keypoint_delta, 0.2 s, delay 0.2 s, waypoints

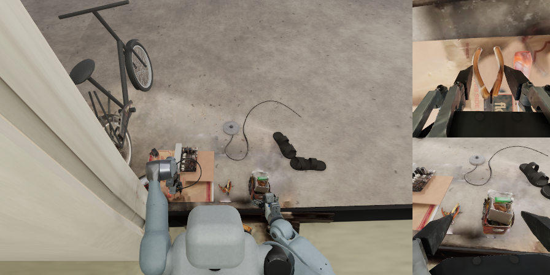R 294 1265 484, -9 57 82, 99 -1 11, 101. L -231 1495 582, 5 98 -17, -100 6 4, 47. Camera 1548, -2 82 57, 100 2 0

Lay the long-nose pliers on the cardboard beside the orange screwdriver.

R500500500 L500531501545498504457503507
